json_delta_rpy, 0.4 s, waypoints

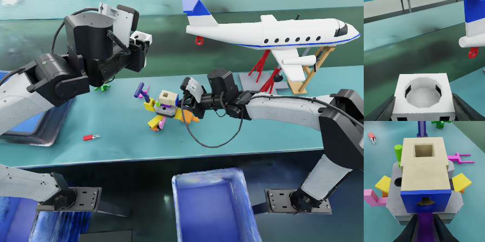R 315 6 136, 25 83 -49, 96 -29 0, 13. L 347 121 380, 90 -30 -30, -34 -94 -7, 48. Camera -85 -3 714, 49 1 -87, 1 -100 -1

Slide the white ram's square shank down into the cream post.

{"right": {"position": {"x": 0.6, "y": 0.2, "z": -0.5}, "rotation": {"roll": -0.3, "pitch": -0.2, "yaw": 0.0}, "grip": 0.01}, "left": {"position": {"x": -25.5, "y": -32.7, "z": -13.3}, "rotation": {"roll": -4.9, "pitch": -5.8, "yaw": 0.1}, "grip": 0.37}}
